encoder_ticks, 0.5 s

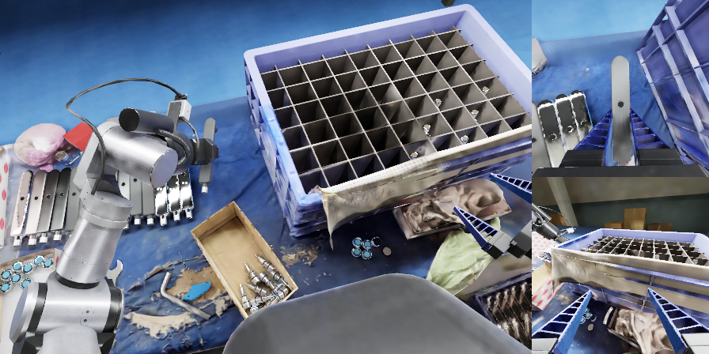R joints 74 -51 -52 -125 10 -42 -10, 250 -410 233, 89 38 -24, 39 -92 1, 103. L joints -59 32 -23 -86 50 82 63, 538 59 97, 45 -36 -82, -31 -92 24, 29. Camera 143 15 744, 42 -11 -90, -25 -97 0
2895,1463,1455,621,2165,1571,1939,103,1379,2408,1781,1072,2613,2983,2770,29

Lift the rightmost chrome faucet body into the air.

2895,1463,1455,621,2165,1571,1939,103,1444,2416,1930,1035,2744,2934,2735,0
